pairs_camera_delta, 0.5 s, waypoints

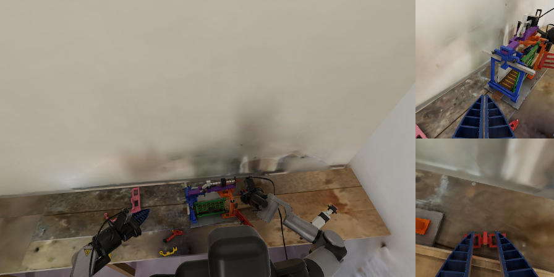R 216 310 1255, -24 -4 97, 93 -29 22, 29. L -269 327 957, 62 -35 70, 76 47 -44, 2. Camera 1203, -3 -65 -76

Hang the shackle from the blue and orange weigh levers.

R: position x=+0 y=+1 z=+1 grip=-29 | L: position x=+0 y=+0 z=+0 grip=+1
